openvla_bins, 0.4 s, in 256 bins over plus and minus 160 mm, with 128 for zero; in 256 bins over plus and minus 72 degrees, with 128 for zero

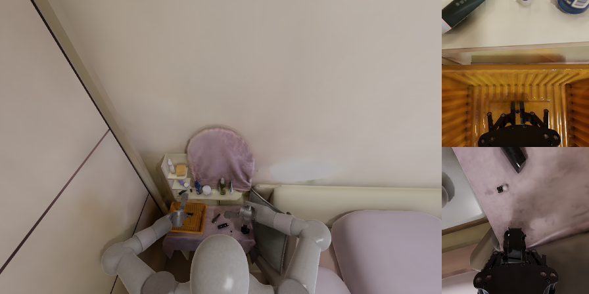R 157 547 1178, 2 71 71, 30 -68 67, 20. L -244 488 1292, 4 25 97, 100 1 -4, 7. Camera 1288, -3 -71 -71

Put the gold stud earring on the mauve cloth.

74 89 166 133 148 159 0 187 127 77 136 128 127 0
